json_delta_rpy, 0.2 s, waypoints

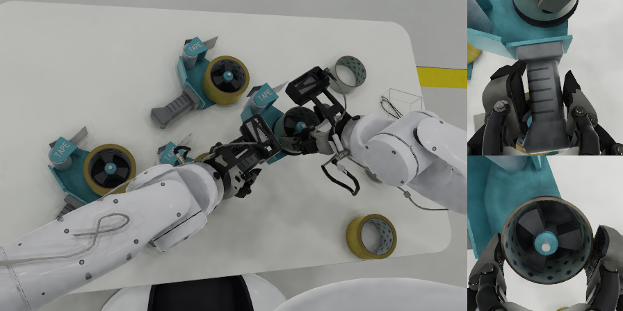R 393 -115 145, 39 26 -88, 54 -84 -1, 87. L 334 -13 127, 41 -68 -61, -86 -52 0, 36. Camera 161 205 848, 24 -25 -94, -6 -97 24

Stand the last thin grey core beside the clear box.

{"right": {"position": {"x": -1.3, "y": 2.8, "z": 7.2}, "rotation": {"roll": -6.2, "pitch": -4.6, "yaw": 0.2}, "grip": 0.39}, "left": {"position": {"x": 0.1, "y": 1.0, "z": -1.0}, "rotation": {"roll": 0.1, "pitch": 0.0, "yaw": 0.1}, "grip": 0.00}}
